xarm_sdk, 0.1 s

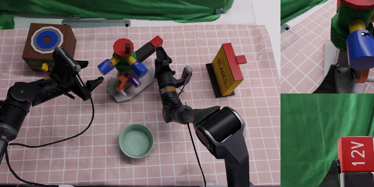R 478 -78 108, 98 21 -3, -3 -1 -100, 75. L 347 138 233, 58 -64 -50, -74 -67 0, 63. Camera 10 -3 912, 37 -1 -93, 1 -100 1
right.set_servo_cartesian([478.5, -77.7, 107.9, -91.6, 0.0, -78.1])
right.set_gripper_position(636)
left.set_servo_cartesian([347.4, 137.6, 232.9, 179.8, -59.9, -47.4])
left.set_gripper_position(535)

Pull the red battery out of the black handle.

right.set_servo_cartesian([479.4, -75.7, 110.7, -90.8, -0.1, -78.1])
right.set_gripper_position(628)
left.set_gripper_position(530)
